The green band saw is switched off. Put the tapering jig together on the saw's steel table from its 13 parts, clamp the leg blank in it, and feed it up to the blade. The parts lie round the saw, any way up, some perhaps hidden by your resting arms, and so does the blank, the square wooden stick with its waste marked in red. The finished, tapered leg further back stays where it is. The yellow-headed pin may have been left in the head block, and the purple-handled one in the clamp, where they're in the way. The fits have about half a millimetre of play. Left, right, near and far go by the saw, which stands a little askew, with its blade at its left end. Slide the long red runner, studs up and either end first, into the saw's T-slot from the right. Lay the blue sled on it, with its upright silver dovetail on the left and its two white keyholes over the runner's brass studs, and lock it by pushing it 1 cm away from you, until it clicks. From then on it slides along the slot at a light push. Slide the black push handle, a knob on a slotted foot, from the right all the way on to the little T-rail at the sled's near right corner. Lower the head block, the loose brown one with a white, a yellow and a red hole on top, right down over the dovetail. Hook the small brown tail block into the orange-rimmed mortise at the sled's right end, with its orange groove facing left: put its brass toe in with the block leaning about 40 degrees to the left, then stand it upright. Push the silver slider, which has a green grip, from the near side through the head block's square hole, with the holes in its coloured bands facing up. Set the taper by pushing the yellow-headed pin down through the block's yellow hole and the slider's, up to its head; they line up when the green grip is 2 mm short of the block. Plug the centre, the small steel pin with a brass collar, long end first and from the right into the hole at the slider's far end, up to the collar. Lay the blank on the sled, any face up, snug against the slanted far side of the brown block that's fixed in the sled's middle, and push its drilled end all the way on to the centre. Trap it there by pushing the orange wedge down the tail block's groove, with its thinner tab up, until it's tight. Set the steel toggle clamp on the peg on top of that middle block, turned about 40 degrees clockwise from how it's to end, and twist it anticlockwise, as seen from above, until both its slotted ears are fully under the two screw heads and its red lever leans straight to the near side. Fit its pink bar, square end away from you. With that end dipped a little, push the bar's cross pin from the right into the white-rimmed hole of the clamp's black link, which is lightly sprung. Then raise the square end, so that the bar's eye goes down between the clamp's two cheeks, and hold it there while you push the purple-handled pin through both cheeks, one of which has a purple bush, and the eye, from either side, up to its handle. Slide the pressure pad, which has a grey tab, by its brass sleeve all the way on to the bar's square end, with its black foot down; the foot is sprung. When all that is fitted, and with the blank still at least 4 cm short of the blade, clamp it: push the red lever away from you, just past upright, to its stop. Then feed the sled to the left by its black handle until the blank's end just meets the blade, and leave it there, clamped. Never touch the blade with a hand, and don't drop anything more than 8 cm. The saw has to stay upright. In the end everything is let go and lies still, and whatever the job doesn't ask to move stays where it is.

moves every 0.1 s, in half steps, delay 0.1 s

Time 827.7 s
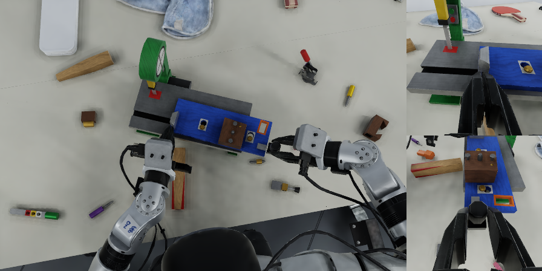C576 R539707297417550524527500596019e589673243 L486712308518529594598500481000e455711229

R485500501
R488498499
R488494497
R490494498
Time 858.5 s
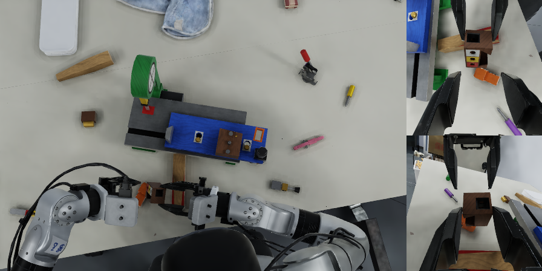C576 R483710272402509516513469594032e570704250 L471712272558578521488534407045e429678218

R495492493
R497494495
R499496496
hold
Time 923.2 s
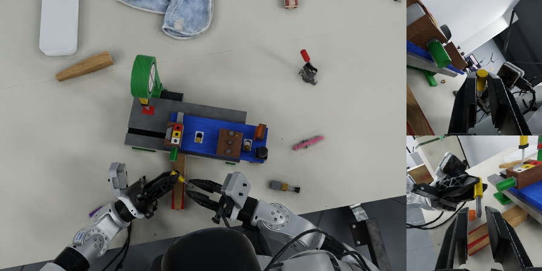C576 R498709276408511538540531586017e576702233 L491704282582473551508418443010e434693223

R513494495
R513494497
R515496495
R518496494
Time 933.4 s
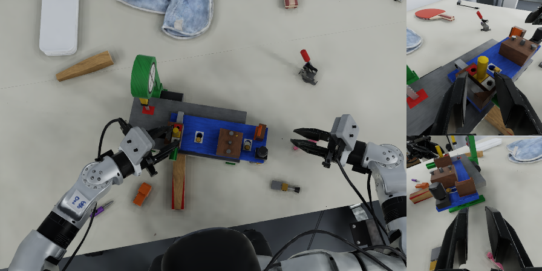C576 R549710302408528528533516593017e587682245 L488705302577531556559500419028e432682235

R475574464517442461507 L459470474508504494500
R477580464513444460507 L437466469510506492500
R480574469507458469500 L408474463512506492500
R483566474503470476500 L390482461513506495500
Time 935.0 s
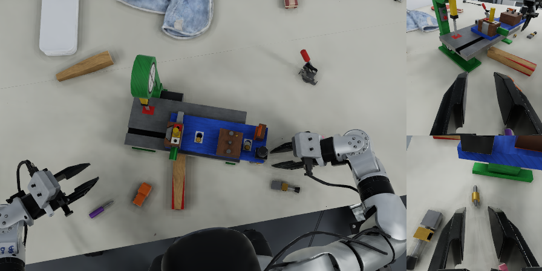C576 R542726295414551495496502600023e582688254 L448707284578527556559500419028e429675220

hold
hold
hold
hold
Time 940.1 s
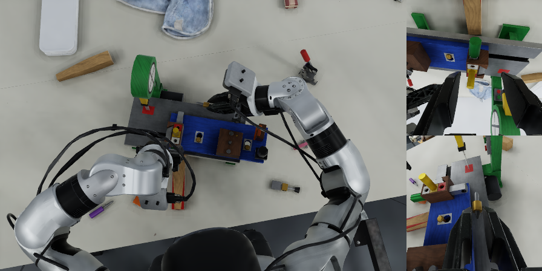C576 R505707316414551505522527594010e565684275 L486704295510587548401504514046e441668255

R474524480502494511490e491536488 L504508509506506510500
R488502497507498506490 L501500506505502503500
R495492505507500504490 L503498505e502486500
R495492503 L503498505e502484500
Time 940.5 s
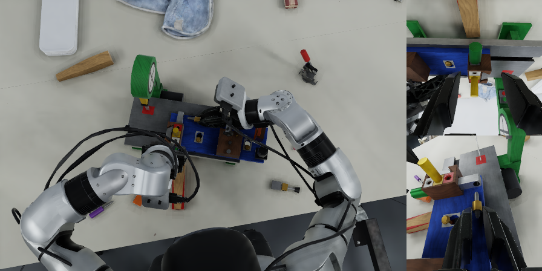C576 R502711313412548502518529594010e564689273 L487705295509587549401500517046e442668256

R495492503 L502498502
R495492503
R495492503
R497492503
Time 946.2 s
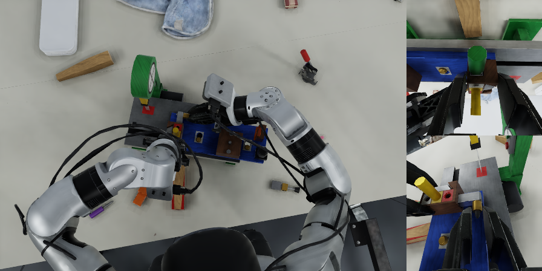C576 R496710315411547502517527595010e560689275 L488711300508586550401499517031e444668258

R494504501
R494504501
R494504499
R492504498
R492504500
R492504498
R494504499
R494504501
R492504498
R492504498
R492504498 L502502498500500498521
R492504498 L502502498500500498521
R494504499 L502502498500500500517
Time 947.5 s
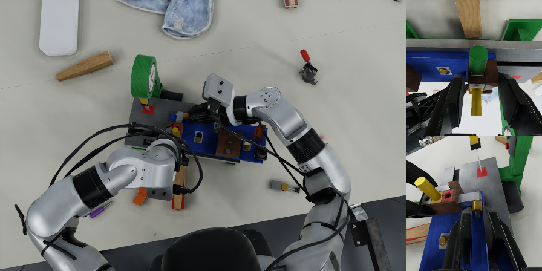C576 R495710315411546503517527595010e560689275 L488711300509586550401501516049e444668258

hold
hold
hold
hold
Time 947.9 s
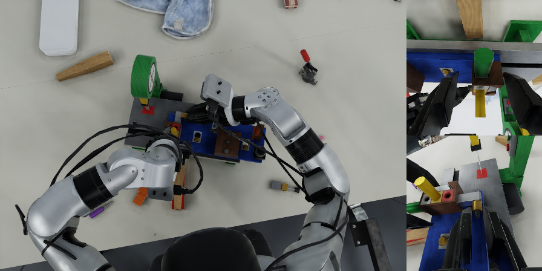C576 R495710315411546503517527595010e559689275 L488711300508586550401500516051e444668258

R502502498 L499488494
R506500499 L498478489
R504500499498500500514 L498472483
R506500501498500500509 L500472482
R514494501498500500506 L499450485497502493500
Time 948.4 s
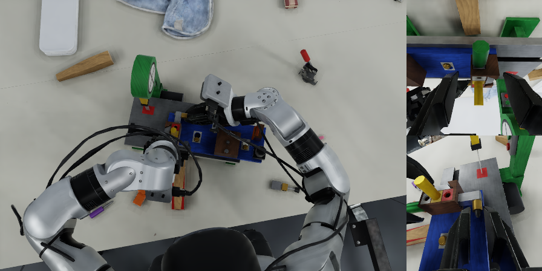C576 R495710314412547502517527595020e560689275 L487707298507586551401499516051e443665257

R524486501 L500426492498504489500
R532480503 L519404478496520481500
R531476501 L542396460494534474500
R526448496503494503500 L558398435494550470500
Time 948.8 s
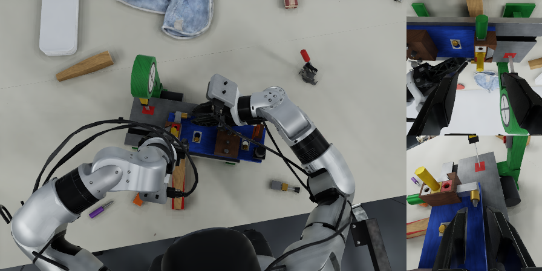C576 R500709315413549503518526595019e562687275 L490691296519584550404507526051e442659254

R523424491508488502500 L564406418495560468500
R511406472519468498500 L553416403496570470500
R498400452528450496500 L545418393498574471500
R487432440535440491500 L488454427500546484500
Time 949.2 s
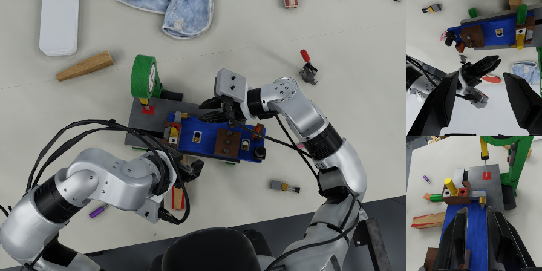C576 R501695310414550493502517598019e564681277 L499675281550578536423522560051e440654250

R482464436538438488500 L438486465499516494500
R477492437536436486504 L405528511495478503500
R475502439538434484500 L400550535492458508500
R476518441537434482508 L395566546493446515500
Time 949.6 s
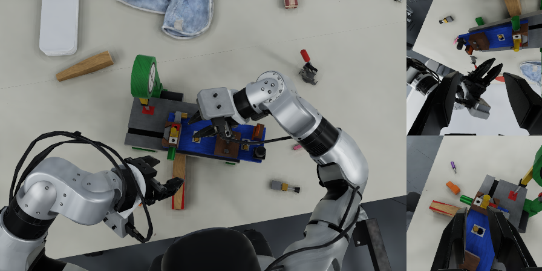C576 R496691299426561473464497593023e561676279 L485677280549579538420523555051e435656243

R480526442537436480506 L392568543493444515500
R483534447535436479508 L390572534495446515500
R485538449536436477506 L389574526496450516500
R488544452534436477508e460472513 L390576514502460519500
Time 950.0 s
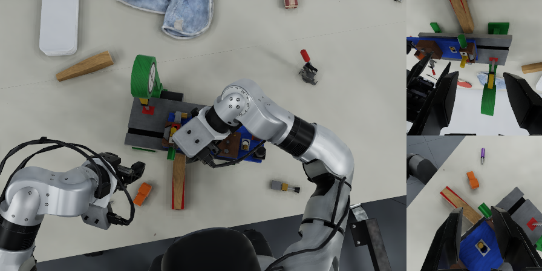C576 R490697287448576461429487569033e554674282 L465691286526585546404517524051e431661235

R492550455534438475506e459468511 L392576506505468522500
R496560456533438473500 L409570494509490525500
R497568458531438472500 L429562486511508525500
R503574468530442474500 L459532493511512517500
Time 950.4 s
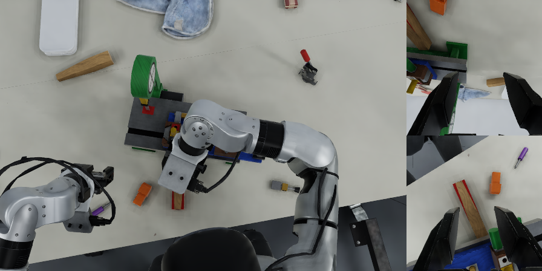C576 R488707277477590463406489533038e545671284 L449707283511588547401506513051e429665227

R504580474530444474500 L480502506510508510500
R505570487523460481500e455492498 L496490509505502503500
R505558497517474487500e467486499 L494498499
R507534504508490494500 L495506495
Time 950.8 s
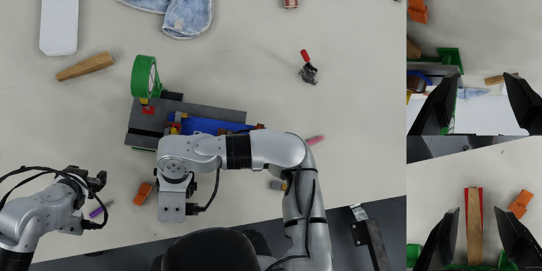C576 R488720272498597474400499503038e537672284 L448707284509585551401500517051e429665224

R502514498 L497508493
L497504495
R497494503 L499502496
R497494503
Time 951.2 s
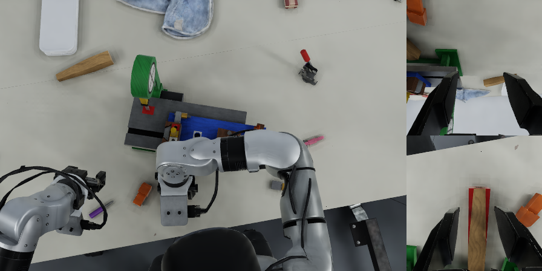C576 R488723271500597474400500501038e535671284 L447707284509586550401501517051e429665224

R497494505
R497494503
R498494502
R498496502
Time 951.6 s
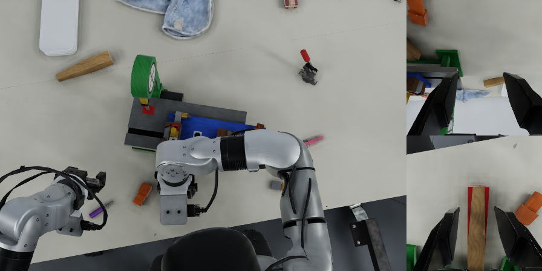C576 R488722272500597474400500501038e535671284 L447708283509586550401501517051e429665224

hold
hold
hold
hold
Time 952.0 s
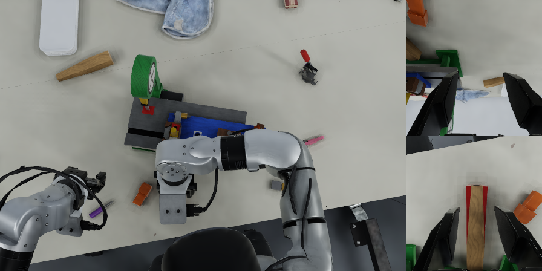C576 R488722272499597474400500502038e535671284 L447708283509586550401501516051e429665224

R501514496
R499524494502502500500
R502530492
R503526497502504498500
R503522495e494496499
R501522494e492494500
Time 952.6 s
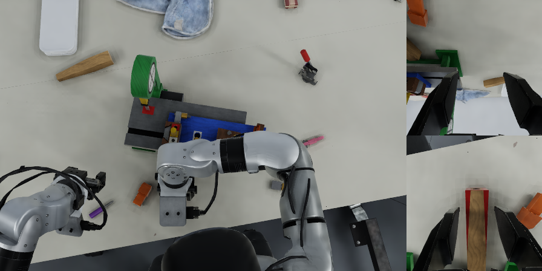C576 R488726271498597475400499504039e535672284 L447708283509586550401501516051e429665224

R504520493
R502520492
R501520494
R502520492
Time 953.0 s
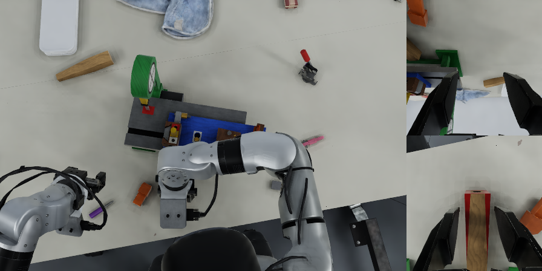C576 R488728270498597475400499504039e534672283 L447708283509586550401501516051e429665224

R503514497500500498461
R502510498500500498461
R502508500500500498475
R502508498500498500475
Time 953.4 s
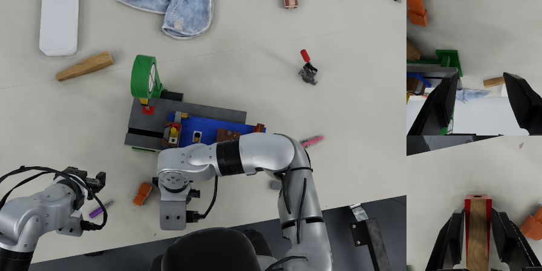C576 R488729270499597474400500504026e534672283 L447708283509586550401501516051e429665224

R502508498500500500475
R502508500
R502508500
R502508500
R502508500
R502508498
R502508498
R502508500
R502508500
R502508500
R502508498
R502508500
R502508500
R502508500
R502498500
R502490500
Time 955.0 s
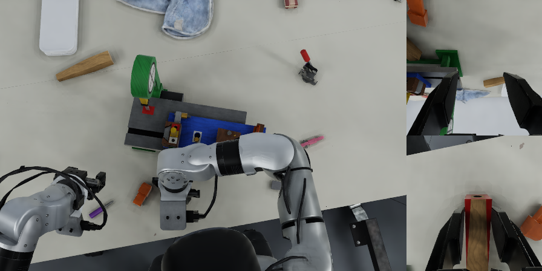C576 R488729270499597474400500503026e534672283 L447708283509586550401501516051e429665224

R502480500
R502474500
R487474475497512505490
R476478453492526508490
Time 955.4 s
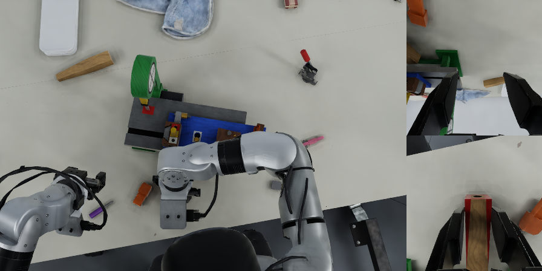C576 R488726269498597475400499506026e534671284 L447708283509586550401501516051e429665224

R469478448489540512490
R467478454487548511490
R476480462488550508490
R482482471489552504490
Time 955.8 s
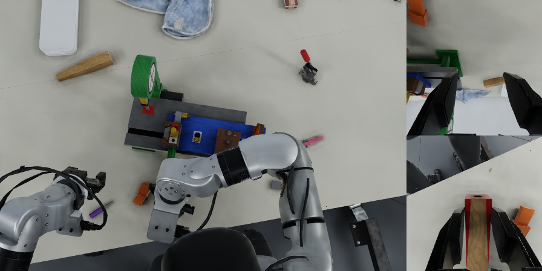C576 R482723262484594471406494532026e535672283 L447708283509586550401501516051e429665224

R494486480494552501490
R505490487495554497490
R521498497500552492490
R533504501503550486490
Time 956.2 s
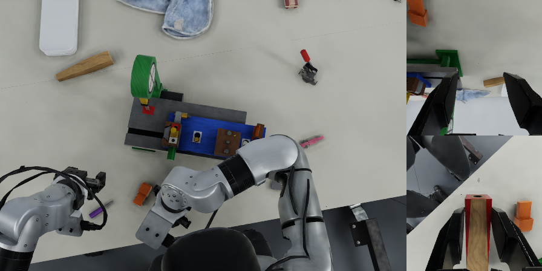C576 R483722260476594475421496561026e534675283 L447708283509586550401501516051e429665224

R537516506507540485490
R539524507507530487490
R525518506506516493490
R512506501503506497490
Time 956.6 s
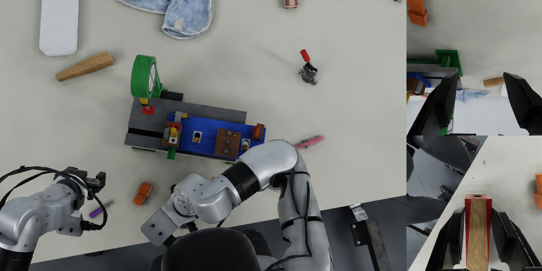C576 R489725261479596483435500576026e535679282 L447708283509586550401501516051e429665224

hold
hold
R499498496
R499498496
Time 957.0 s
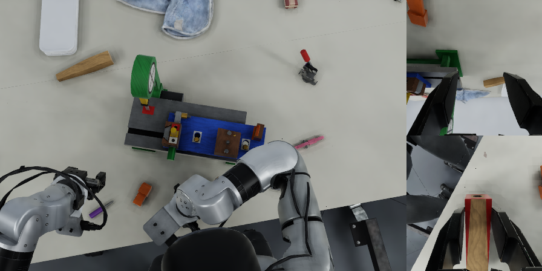C576 R489725262480597484436499577026e535680282 L447708283509586550401501516051e429665224

R499500496
hold
hold
hold
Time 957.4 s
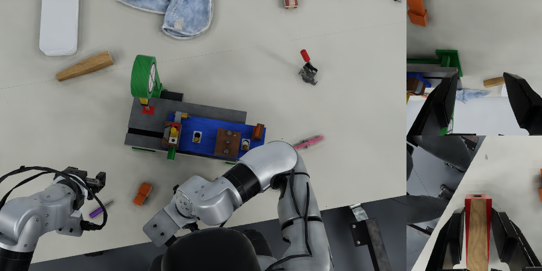C576 R489725262480597484435499576026e535680282 L447708283509586550401501516051e429665224

hold
R500506500
R500512502
R502516502
R501514504
R500510508
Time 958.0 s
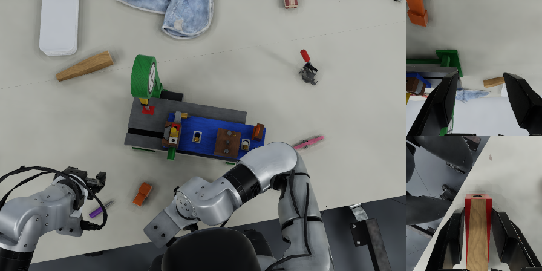C576 R490727261480596482435501576026e535681282 L447708283509586550401501516051e429665224

R498508508
R498510508
R499510506e502490502
R499508506e501490504
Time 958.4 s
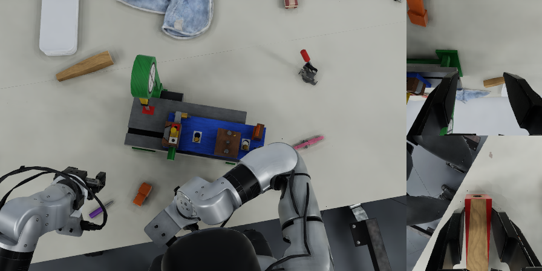C576 R489728262479596484435499576026e536681282 L447708283509586550401501516051e429665224

R504504501
hold
hold
hold
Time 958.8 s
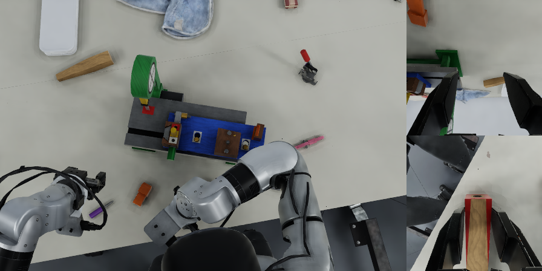C576 R489729261479596483435499576026e536680282 L447708283509586550401501516051e429665224

hold
hold
hold
hold
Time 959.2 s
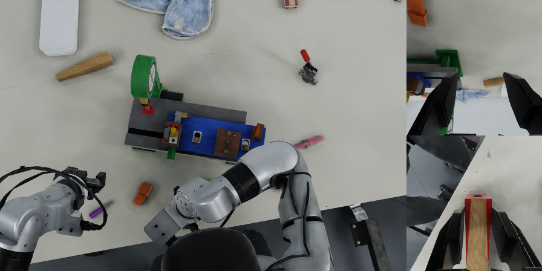C576 R489729261479596483435499576026e536680282 L447708283509586550401501516051e429665224

R502500502500500500518
R502500502500500500518
R500500500500500500515
R497498497
hold
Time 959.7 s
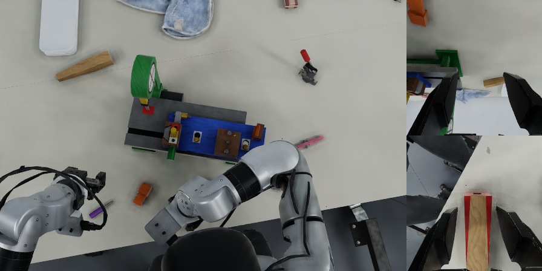C576 R490729262480597484436500577043e536680282 L447708283509586550401501516051e429665224

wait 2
R500488500
R503476503
R507470504
R509468506
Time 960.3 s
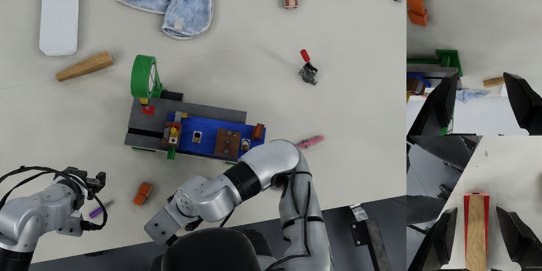C576 R490726263479596484435499576043e538678283 L447708283509586550401501516051e429665224

R511464505487500513500
R513460505473500529500
R512472503459498546500e628500488
R507482497452492557500e626520469
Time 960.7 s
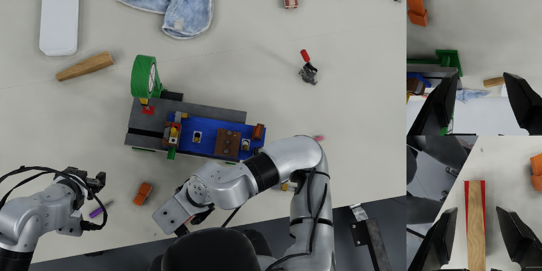C576 R493721265467590472438502578043e549677282 L447708283509586550401501516051e429665224

R503498503460492550495
R501510504471492538495
R497506505488494524500
R501504506498498510500
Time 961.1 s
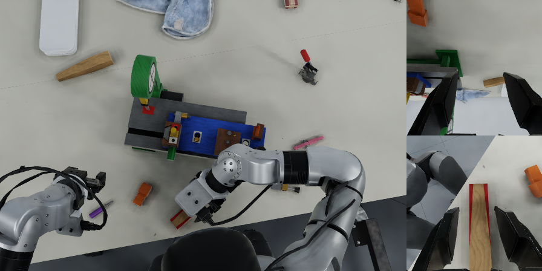C576 R494722266448571453436502576039e562681278 L447708283509586550401501516051e429665224

hold
hold
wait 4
R495510495
R490518490
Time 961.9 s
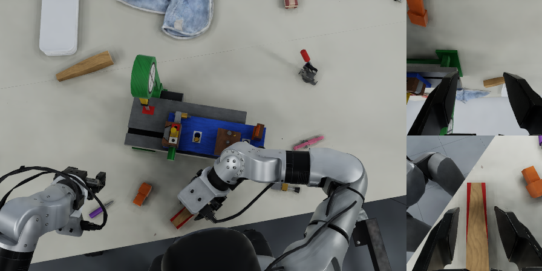C576 R494722266447571454435501576039e563682277 L447708283509586550401501516051e429665224

R488522489
R493516494
R493514494
R492512492
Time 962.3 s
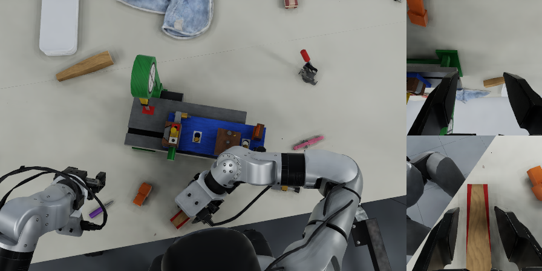C576 R493725265447571454435501576039e561684277 L447708283509586550401501516051e429665224

R492512492
R492512492
R492514492
R492512492
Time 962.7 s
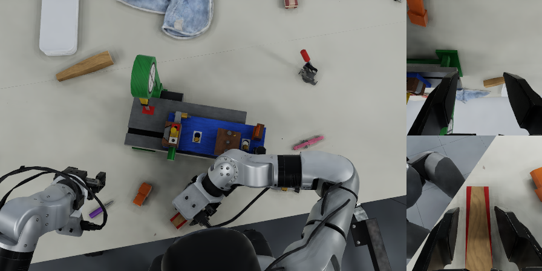C576 R491727263447571453435501576039e560685277 L447708283509586550401501516051e429665224

R495508495502500498461
R497504495502500498461
R499502496500500500475
R499502496500500500475
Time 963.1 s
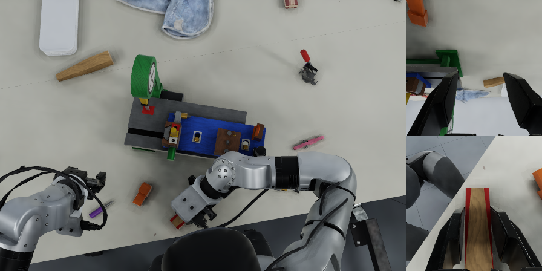C576 R491728263447571454435501576026e560686277 L447708283509586550401501516051e429665224

R499502496500500500475
hold
hold
hold
hold
